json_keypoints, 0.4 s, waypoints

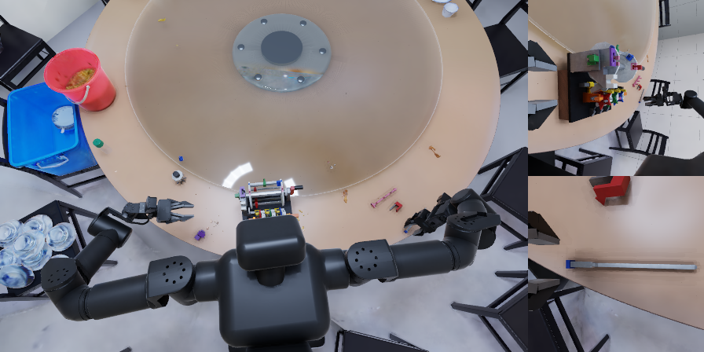R 125 -632 59, -16 20 -97, -76 -65 -1, 38. L 255 290 218, 0 -91 -42, -100 0 0, 33. Camera 10 4 1258, 33 -1 -94, -9 -100 -2
{"right": {"points": [144.3, -656.8, 174.6, 147.0, -613.6, 59.0, 102.4, -651.3, 58.6]}, "left": {"points": [255.9, 399.2, 268.2, 229.0, 290.2, 218.5, 281.7, 289.9, 218.3]}}

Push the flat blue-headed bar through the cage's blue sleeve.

{"right": {"points": [136.6, -650.9, 136.8, 138.6, -607.4, 21.2, 93.3, -644.2, 21.3]}, "left": {"points": [256.0, 399.3, 268.4, 228.2, 290.2, 218.6, 282.7, 290.0, 218.5]}}
